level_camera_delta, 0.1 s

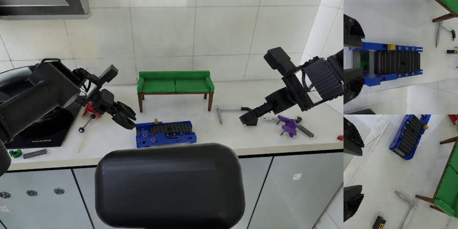R 252 390 573, -36 77 53, 82 -1 57, 53. L -146 474 665, 70 71 11, 15 0 -99, 35. Camera 562, 0 55 83, 100 0 0

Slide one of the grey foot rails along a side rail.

R500500500500500500501 L499498511500500500501
